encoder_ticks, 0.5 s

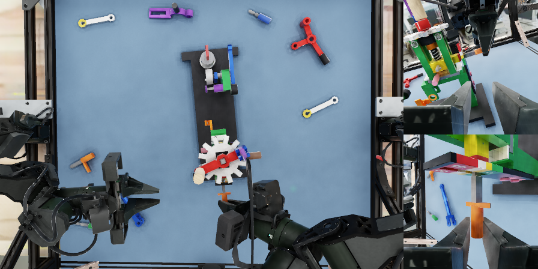R joints 31 104 73 -24 32 113, -158 -30 148, 19 71 -68, 6 -70 -71, 10. L joints -40 85 20 52 -41 9, -137 121 162, 3 -99 -14, -96 2 -28, 21. Camera 4 2 697, -2 3 -100, 0 -100 -3
2400,3228,2879,1779,2408,3329,10,1595,3011,2280,2641,1585,2146,21

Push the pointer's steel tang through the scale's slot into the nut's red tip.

2385,3216,2862,1790,2397,3311,0,1595,3011,2280,2641,1585,2146,21
